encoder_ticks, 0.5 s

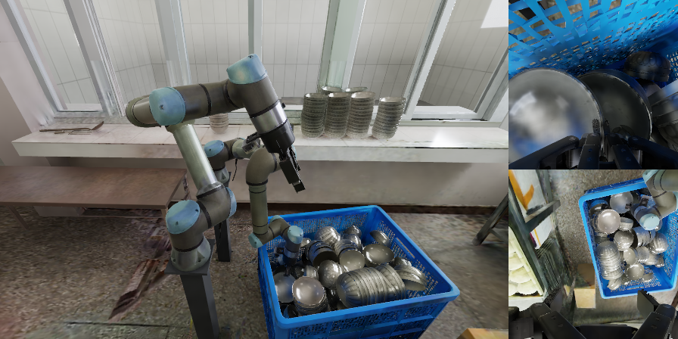R joints 44 -127 111 -95 -71 -40, 372 -343 288, 46 -1 -89, 3 100 0, 88. L joints 36 -17 99 -172 -94 -41, 420 -98 -491, -7 -2 -100, 19 98 -4, 5. Camera 269 -833 612, -3 86 -51, 100 3 0
2549,609,3309,962,1236,1596,88,2463,1857,3178,91,975,1576,5

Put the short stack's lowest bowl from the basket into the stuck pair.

2549,609,3309,962,1236,1596,88,2469,1813,3222,92,975,1583,0
